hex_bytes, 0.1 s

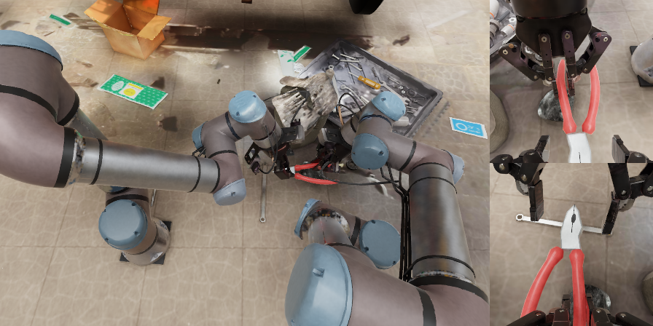R 241 814 414, -34 94 -4, -9 0 100, 19. L 150 781 396, 47 88 -4, -9 0 -100, 71. Camera 935, 1 89 46, 100 -1 0

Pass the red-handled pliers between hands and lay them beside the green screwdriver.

800800800800800800FFF7FC7FD8938048077FA316
